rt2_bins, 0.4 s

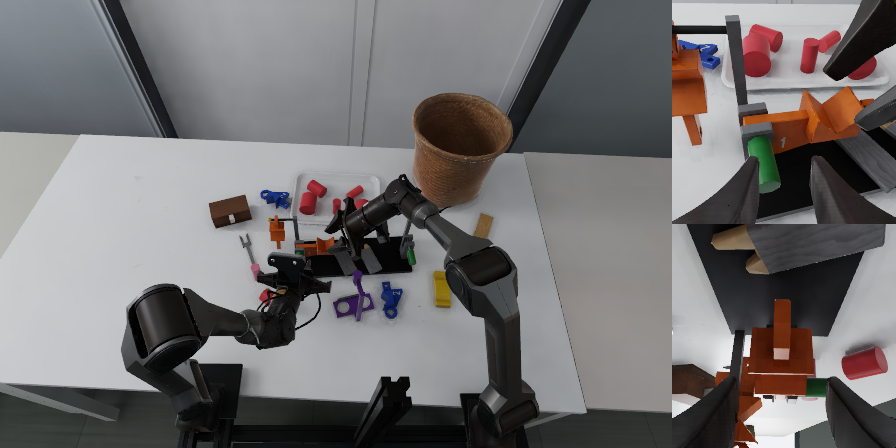R 373 50 103, -8 66 -75, -99 -14 -2, 52. L 298 118 108, 89 -11 -44, -11 -99 3, 31. Camera -141 24 937, 56 2 -83, 6 -100 2

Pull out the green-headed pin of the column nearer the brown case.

0 127 128 128 128 129 129 122 123 130 119 121 137 147 175
